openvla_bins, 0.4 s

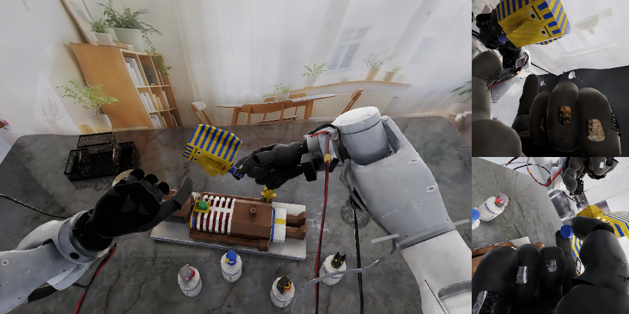R 3 28 562, -91 1 -42, 36 -48 -80, 11, tips -6 -140 212, 3 -149 191, -6 -114 116, 1 -118 100, 4 -112 83. L -98 56 494, 72 -14 68, 47 -62 -63, 38, tips -22 144 198, -11 185 191, -14 134 98, -5 130 90, 3 129 80. Camera 711, -2 -66 -75

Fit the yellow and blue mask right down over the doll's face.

120 130 119 116 118 134 0 128 128 128 128 128 128 128 128 128 128 128 128 128 128 128 132 125 123 139 130 130 104 128 128 128 128 128 128 128 128 128 128 128 128 128 128 128
